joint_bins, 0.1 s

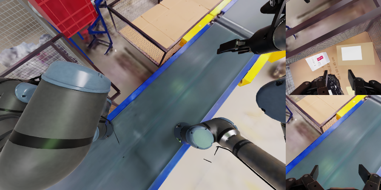R joints -71 -54 -111 -78 83 15, 375 -355 817, 46 2 -89, 3 -100 -1, 87. L joints -10 -70 -134 -62 73 142, 265 594 558, 30 1 -95, -85 -46 -27, 47. Camera 72 -7 1154, 27 3 -96, 4 -100 -2

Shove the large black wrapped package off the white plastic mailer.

128 128 128 128 128 128 254 132 113 128 143 130 147 101
